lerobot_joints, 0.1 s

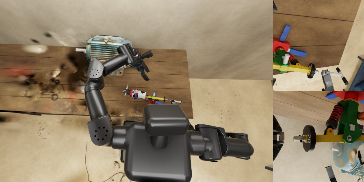R joints 3 -67 81 -119 51 53 -45, 274 -205 182, 92 38 -10, 1 23 97, 21. L joints -86 28 -96 -72 56 38 -67, 450 14 266, -38 -59 -72, -89 1 46, 103. Camera 50 92 1179, 29 2 -96, 8 -100 0
{"right_j1.pos": 3.1, "right_j2.pos": -66.8, "right_j3.pos": 80.5, "right_j4.pos": -118.6, "right_j5.pos": 50.7, "right_j6.pos": 53.5, "right_j7.pos": -45.1, "right_grip.pos": 21, "left_j1.pos": -85.8, "left_j2.pos": 28.0, "left_j3.pos": -96.5, "left_j4.pos": -71.7, "left_j5.pos": 55.8, "left_j6.pos": 38.4, "left_j7.pos": -66.7, "left_grip.pos": 100}

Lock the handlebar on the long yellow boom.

{"right_j1.pos": 2.8, "right_j2.pos": -66.2, "right_j3.pos": 80.7, "right_j4.pos": -118.5, "right_j5.pos": 51.3, "right_j6.pos": 53.6, "right_j7.pos": -44.5, "right_grip.pos": 0, "left_j1.pos": -85.8, "left_j2.pos": 28.0, "left_j3.pos": -96.5, "left_j4.pos": -71.7, "left_j5.pos": 55.8, "left_j6.pos": 38.4, "left_j7.pos": -66.7, "left_grip.pos": 100}
